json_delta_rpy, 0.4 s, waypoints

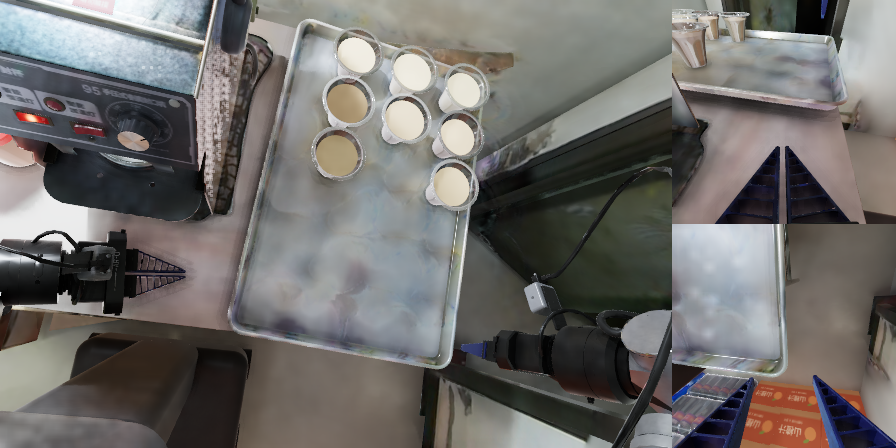R 143 -595 102, -1 26 -97, -7 -96 -26, 59. L 199 -92 39, 13 -95 -28, -98 -16 7, 8. Camera 195 -186 739, 18 -21 -96, 13 -96 23

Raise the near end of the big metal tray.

{"right": {"position": {"x": 0.9, "y": 5.5, "z": -21.5}, "rotation": {"roll": 0.0, "pitch": 0.1, "yaw": 0.0}, "grip": 0.38}, "left": {"position": {"x": 0.0, "y": 0.1, "z": 0.0}}}
